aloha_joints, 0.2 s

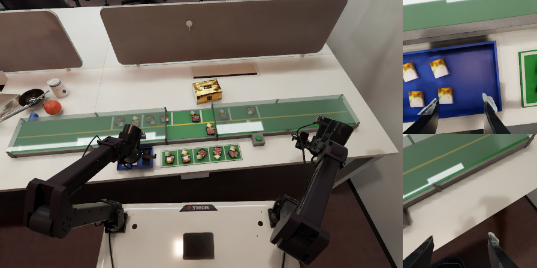R joints -35 51 48 -46 -7 -6, 225 -434 167, 57 -28 -77, -44 -90 0, 57. L joints -17 68 40 -42 -5 -12, 240 242 43, 30 -2 -95, -7 -100 -1, 52. Camera -166 0 866, 54 -2 -84, -3 -100 1
[-0.301, 1.190, 0.692, -0.725, -0.093, -0.211, 0.59, -0.607, 0.883, 0.831, -0.802, -0.116, -0.106, 0.65]

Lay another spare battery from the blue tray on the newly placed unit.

[-0.252, 1.164, 0.675, -0.734, -0.078, -0.171, 0.59, -0.607, 0.883, 0.831, -0.802, -0.116, -0.106, 0.66]
